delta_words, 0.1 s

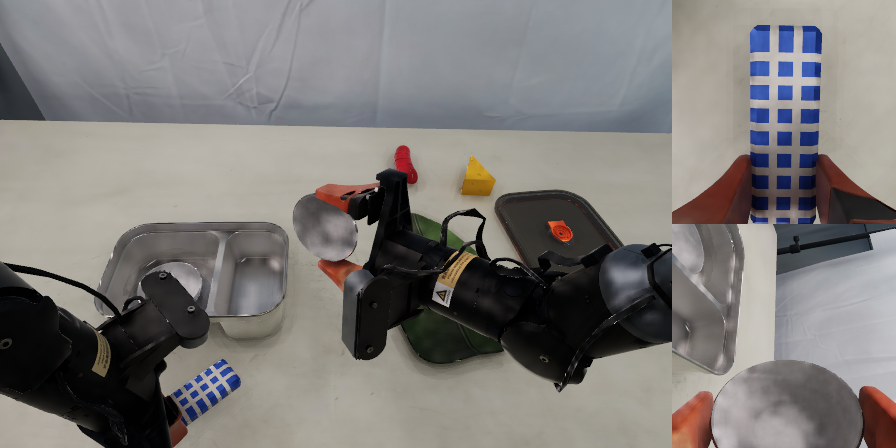R 2 333 326, -75 20 63, -2 -96 28, 78. L -152 426 171, 17 98 14, 69 -2 -73, 33. Camera 485, 1 70 71, 100 -2 0

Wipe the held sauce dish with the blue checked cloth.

R right 0 close 12 L right 17 up 67 away 18 tipaway 1 close 13
